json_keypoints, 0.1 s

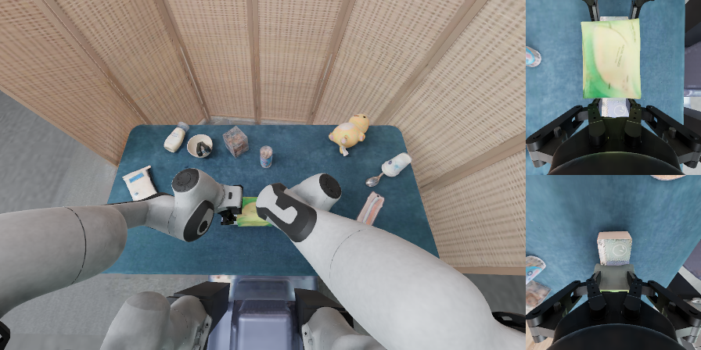R 387 -44 99, -1 38 -93, -100 -5 -1, 53. L 378 112 99, 0 -23 -97, -100 -6 1, 48. Camera 213 -18 869, 39 4 -92, 7 -100 -1
{"right": {"points": [388.6, -88.9, 209.9, 423.3, -41.7, 99.0, 350.5, -45.5, 98.6]}, "left": {"points": [377.8, 138.9, 215.4, 344.2, 109.7, 99.0, 411.7, 113.7, 98.1]}}

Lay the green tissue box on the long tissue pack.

{"right": {"points": [385.7, -75.7, 208.5, 418.4, -26.7, 97.8, 346.0, -31.9, 97.9]}, "left": {"points": [368.6, 135.3, 215.2, 337.6, 101.9, 99.2, 405.0, 106.5, 99.5]}}
